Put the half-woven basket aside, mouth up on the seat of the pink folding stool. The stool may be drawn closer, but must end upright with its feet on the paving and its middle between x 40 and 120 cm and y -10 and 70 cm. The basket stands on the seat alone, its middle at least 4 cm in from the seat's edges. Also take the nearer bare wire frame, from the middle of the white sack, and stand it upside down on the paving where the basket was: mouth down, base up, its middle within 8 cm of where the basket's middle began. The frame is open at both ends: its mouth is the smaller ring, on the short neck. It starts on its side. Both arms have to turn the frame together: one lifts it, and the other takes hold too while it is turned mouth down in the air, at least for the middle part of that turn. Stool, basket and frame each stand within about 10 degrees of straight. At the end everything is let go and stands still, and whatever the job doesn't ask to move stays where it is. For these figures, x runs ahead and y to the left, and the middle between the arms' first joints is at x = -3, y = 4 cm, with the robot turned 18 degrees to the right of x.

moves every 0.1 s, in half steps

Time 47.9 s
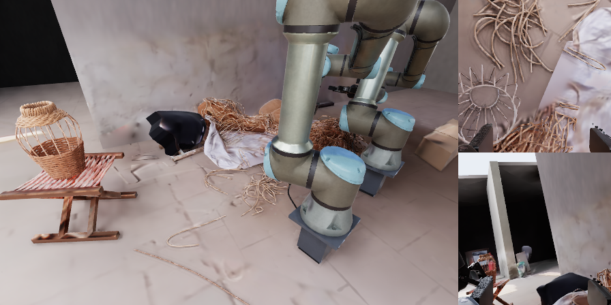C531 R643571546402480492488520597087 L580596492477596517424471558088

done
